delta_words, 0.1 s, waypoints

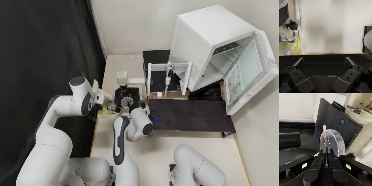R -107 957 545, -40 49 78, 24 87 -42, 1. L -301 864 418, -1 100 -3, -1 -3 -100, 85. Camera 1177, -2 83 55, 100 3 0

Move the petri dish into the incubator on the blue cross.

R right 6 down 3 near 7 tipnear 1 close 1
